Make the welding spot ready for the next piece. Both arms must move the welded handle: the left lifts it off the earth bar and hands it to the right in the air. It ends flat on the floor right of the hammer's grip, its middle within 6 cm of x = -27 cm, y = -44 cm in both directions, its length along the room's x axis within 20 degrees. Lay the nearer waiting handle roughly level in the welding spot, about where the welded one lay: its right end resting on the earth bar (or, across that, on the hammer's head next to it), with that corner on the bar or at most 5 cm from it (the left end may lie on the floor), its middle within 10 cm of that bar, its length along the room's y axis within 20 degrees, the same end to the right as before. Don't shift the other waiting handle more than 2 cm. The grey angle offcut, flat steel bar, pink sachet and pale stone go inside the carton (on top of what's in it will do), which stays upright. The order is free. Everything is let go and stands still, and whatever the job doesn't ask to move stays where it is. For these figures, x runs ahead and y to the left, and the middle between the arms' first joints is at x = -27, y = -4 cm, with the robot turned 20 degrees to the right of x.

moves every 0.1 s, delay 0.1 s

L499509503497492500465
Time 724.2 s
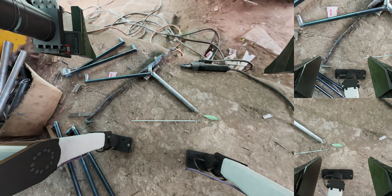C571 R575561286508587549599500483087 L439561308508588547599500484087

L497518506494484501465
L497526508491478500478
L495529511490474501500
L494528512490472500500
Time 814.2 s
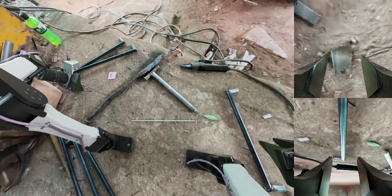C571 R596611238496598518402499482046 L377634314513596526591499458064

L496500497
L496500497
L497500497
L498500497
L498500497
L498499498
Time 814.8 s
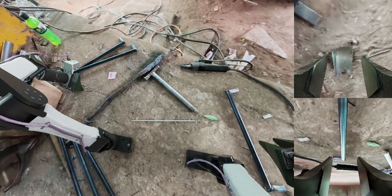C571 R596611238496598518402499482046 L376635314513596526591500458064

L497498499
L497498499
L497498499
L497498499
L498498499
L498498500
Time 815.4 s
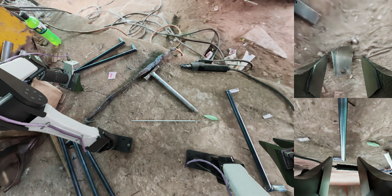C571 R596611238496598518402499482046 L376635314512596526591499458064

L498499500
L498499500
L498498500
L499499500
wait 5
L500499501501500500460
L500499501501500500460
L500499501500500500460
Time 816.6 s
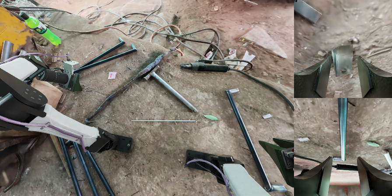C571 R596611238496598518402499482046 L376635314512596525591500458041

L500499500500500500468
L500499500500500500468
L500499501500500500468
hold
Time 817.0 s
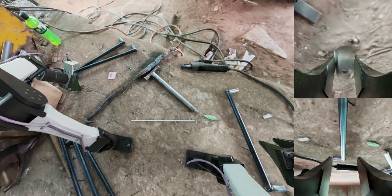C571 R596611238496598518402499482046 L376635314512596525591500458033

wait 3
L500484499
L499470498501499500490
L500450497502498501490
L502436493503498502490
L504424490507497505490
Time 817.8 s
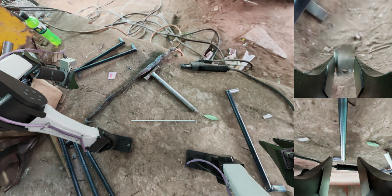C571 R596611238496598518402499482046 L374628315510596527591502459033

L505419488510497507490
L503421486510495507490
L499424488510494506490
L481439488510490505490
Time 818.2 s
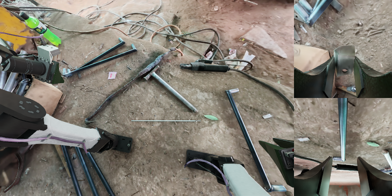C571 R596611238496598518402499482046 L373603314500592538591516462033

L466452486510487504490
L459472486508486502490
L458486490507487500490
L461500497505489498490
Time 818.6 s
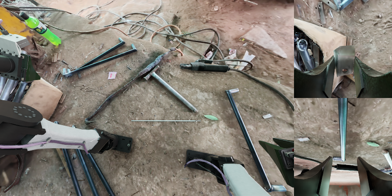C571 R596611238496598518402499482046 L361586308485587546593528477033

L474509502503493496490
L472509503504493496490
L467504503505492498490
L458500502506490500490
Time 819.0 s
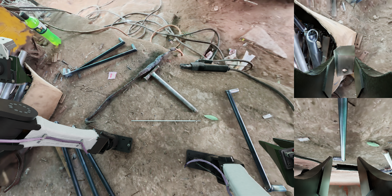C571 R596611238496598518402499482046 L350587306481587546595528487033

L469503502505492499490
L469505502505492499490
L465504502505491500490
L455502502506490502490
